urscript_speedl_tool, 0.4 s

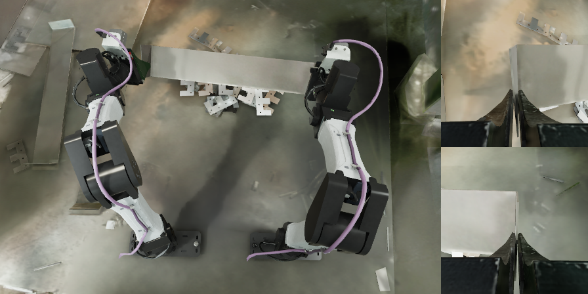R 275 739 445, 7 49 87, 100 2 -10, 2. L -222 763 514, 38 33 86, 91 -30 -29, 6. Camera 890, 1 95 31, 100 -1 0

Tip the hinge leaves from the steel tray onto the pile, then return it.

speedl(in_tool([-0.054, -0.014, -0.055, 0.05, -0.33, -0.02]), a=5) # right
rq_move(255) # right
speedl(in_tool([-0.061, 0.005, -0.102, 0.14, -0.28, -0.12]), a=5) # left
rq_move(255) # left
